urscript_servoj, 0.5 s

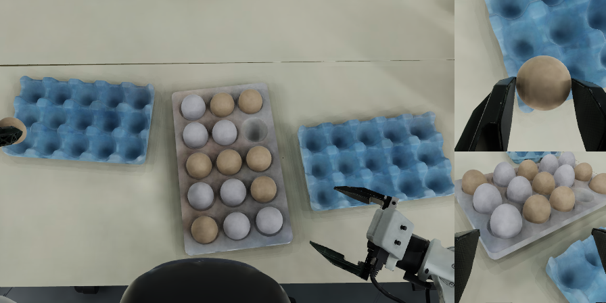R joints 14 -42 -18 -21 32 2 65, 199 -149 96, 46 85 -28, 89 -45 9, 82. L joints -70 79 -49 42 -37 41 -60, 336 348 86, 47 -22 -85, -40 -92 1, 38. Camera 65 -3 725, 35 0 -94, 1 -100 0
servoj([0.2497, -0.7307, -0.3117, -0.3706, 0.5525, 0.0285, 1.1386]) # right
rq_move(0) # right
servoj([-1.2156, 1.3746, -0.8518, 0.7386, -0.6471, 0.7219, -1.0477]) # left
rq_move(138) # left

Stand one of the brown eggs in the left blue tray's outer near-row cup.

servoj([-1.1099, 1.3435, -0.8288, 0.7721, -0.6917, 0.6350, -0.9868]) # left
rq_move(175) # left
